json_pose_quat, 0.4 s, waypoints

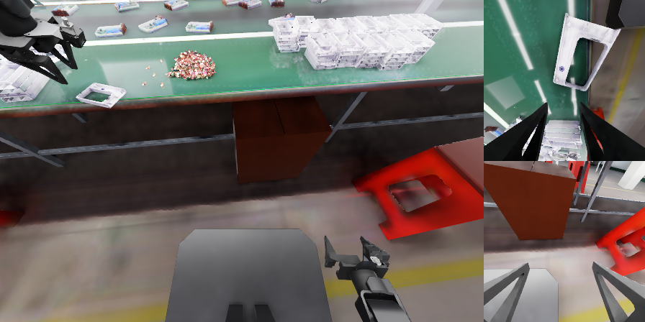R 243 -284 -255, 86 -9 -51, -2 -99 15, 99. L 585 445 55, 13 11 -99, -99 4 -13, 49. Base. Camera 219 25 265, 50 0 -87, 0 -100 0
{"right": {"position": [0.243, -0.284, -0.255], "rotation": [0.070, 0.867, 0.027, 0.492], "gripper": 0.099}, "left": {"position": [0.585, 0.445, 0.055], "rotation": [0.086, -0.693, 0.715, -0.006], "gripper": 0.049}, "base": [0.000, 0.000, 0.000]}

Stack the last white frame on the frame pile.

{"right": {"position": [0.244, -0.284, -0.255], "rotation": [0.066, 0.866, 0.033, 0.495]}, "left": {"position": [0.592, 0.427, 0.041], "rotation": [0.031, -0.619, 0.785, 0.016], "gripper": 0.050}}
